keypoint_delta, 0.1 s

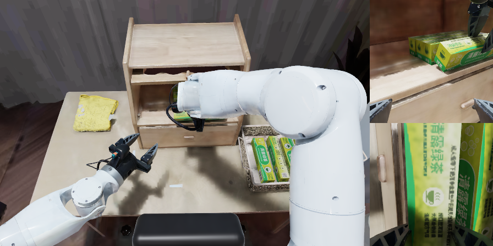R 57 696 540, 7 90 43, -4 -43 90, 27. L -123 704 427, 51 21 84, 86 0 -52, 70. Camera 910, 0 81 58, 100 0 0

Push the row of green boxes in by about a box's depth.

R501500501500496507500502493 L500500500500500500500500500
